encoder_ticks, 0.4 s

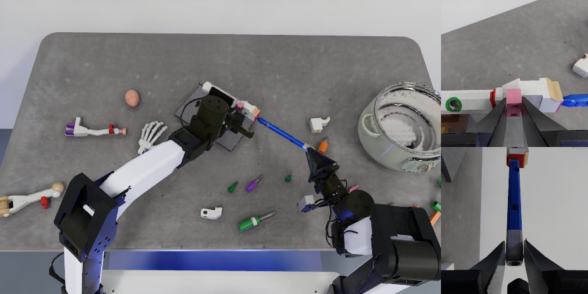R joints -4 97 12 90 -29 -90, 359 -244 144, 91 42 1, -1 1 100, 16. L joints -39 115 87 0 -4 0, 471 -55 172, 71 -50 -50, -57 -82 0, 13. Camera -1 4 928, 43 -2 -90, 0 -100 2
2001,3157,2180,3068,1715,1026,16,1604,3351,3040,2044,2004,2044,13

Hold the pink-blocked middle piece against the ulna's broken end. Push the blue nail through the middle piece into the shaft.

2030,3163,2195,3056,1748,1020,0,1604,3351,3040,2044,2004,2044,0
